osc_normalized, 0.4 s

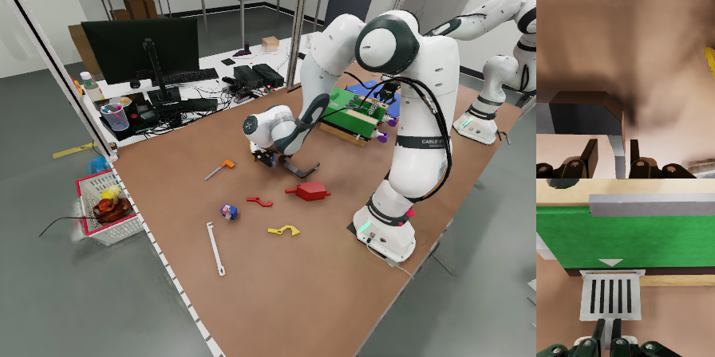R 399 -136 73, -14 56 -82, 97 24 0, 10. L 483 518 27, 3 -66 -75, 100 7 -2, 32. Camera -50 1170 752, 47 -48 -74, -66 -75 7

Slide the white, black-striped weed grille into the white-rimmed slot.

[-0.001, 0.002, 0.006, 0.000, 0.000, 0.000, 1.00, 0.000, -0.001, -0.004, 0.000, 0.000, 0.000, 0.28]
